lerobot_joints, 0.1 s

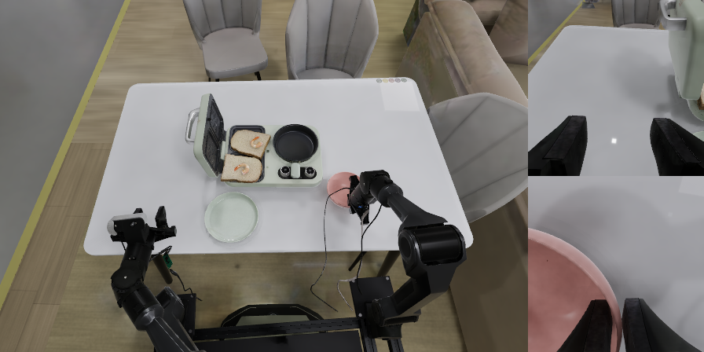R joints 9 98 -56 1 45 89, 317 -252 53, 11 2 -99, -98 -13 -11, 6. L joints 48 33 -17 -71 40 82, 226 334 218, 92 9 -37, 10 -100 -2, 43. Camera -84 15 957, 50 2 -87, 1 -100 -2
{"right_j1.pos": 8.6, "right_j2.pos": 97.7, "right_j3.pos": -56.2, "right_j4.pos": 1.2, "right_j5.pos": 45.0, "right_j6.pos": 88.6, "right_grip.pos": 7, "left_j1.pos": 47.8, "left_j2.pos": 32.8, "left_j3.pos": -16.8, "left_j4.pos": -70.5, "left_j5.pos": 40.3, "left_j6.pos": 81.5, "left_grip.pos": 52}

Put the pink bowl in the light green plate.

{"right_j1.pos": 8.8, "right_j2.pos": 94.4, "right_j3.pos": -60.3, "right_j4.pos": 0.9, "right_j5.pos": 51.9, "right_j6.pos": 89.0, "right_grip.pos": 0, "left_j1.pos": 47.8, "left_j2.pos": 32.8, "left_j3.pos": -16.8, "left_j4.pos": -70.5, "left_j5.pos": 40.3, "left_j6.pos": 81.5, "left_grip.pos": 51}
